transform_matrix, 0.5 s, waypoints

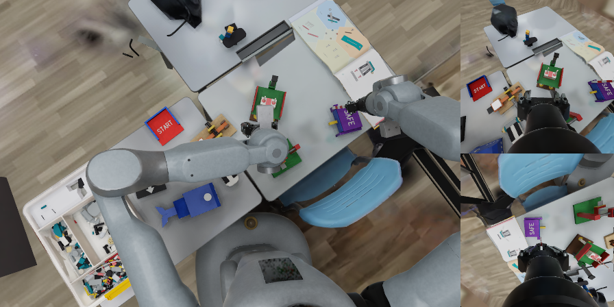R 523 -331 155, 25 4 -97, -16 99 0, 7. L 498 -30 151, 43 -4 -90, -5 -100 2, 67. Camera 257 85 1165, 14 -2 -99, -10 -100 0
right matrix: -0.955 -0.160 0.251 0.523 -0.155 0.987 0.039 -0.331 -0.254 -0.001 -0.967 0.155; gripper: 0.007
left matrix: 0.900 -0.050 0.432 0.498 -0.038 -0.999 -0.037 -0.030 0.433 0.017 -0.901 0.151; gripper: 0.067

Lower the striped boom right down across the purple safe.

right matrix: -0.955 -0.159 0.251 0.523 -0.155 0.987 0.037 -0.331 -0.254 -0.004 -0.967 0.155; gripper: 0.000
left matrix: 0.912 0.188 0.364 0.434 0.186 -0.982 0.042 0.013 0.365 0.029 -0.931 0.148; gripper: 0.073
